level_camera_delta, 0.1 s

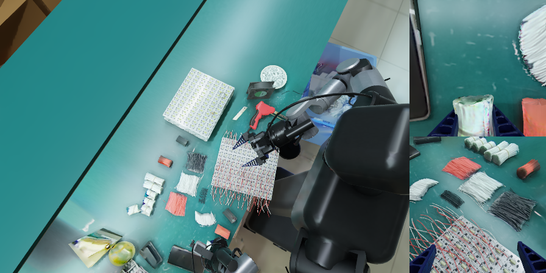R 146 969 188, -77 50 -39, -45 0 89, 80. L 22 1089 -174, -33 93 17, 45 -1 89, 32. Camera 1143, 0 96 28, 100 0 0

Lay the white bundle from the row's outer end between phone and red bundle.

R500500500500500500499 L508512496499502500468
